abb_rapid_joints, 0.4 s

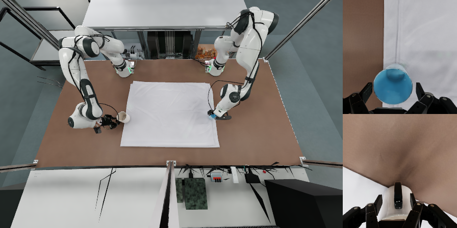R joints -7 39 2 -93 21 112 39, 609 -497 67, -26 36 -90, -82 -58 0, 62. L joints -8 20 -4 -123 3 143 -16, 561 410 81, 1 0 -100, 2 -100 0, 89. Camera 871 19 1034, -32 -1 -95, 1 100 -1
T_ROB_R: MoveAbsJ [-7.0,38.5,2.0,-93.4,20.7,112.2,39.2], vmax, fine, tool0;
T_ROB_R: g_MoveTo 62.3;
T_ROB_L: MoveAbsJ [-8.4,20.1,-4.4,-122.8,3.2,142.7,-16.3], vmax, fine, tool0;
T_ROB_L: g_MoveTo 89.0;

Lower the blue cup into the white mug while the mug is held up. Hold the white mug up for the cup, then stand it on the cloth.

T_ROB_R: MoveAbsJ [-6.9,37.5,2.1,-95.4,20.6,113.3,38.4], vmax, fine, tool0;
T_ROB_R: g_MoveTo 62.7;
T_ROB_L: MoveAbsJ [-8.4,20.9,-4.2,-122.1,3.4,142.7,-16.3], vmax, fine, tool0;
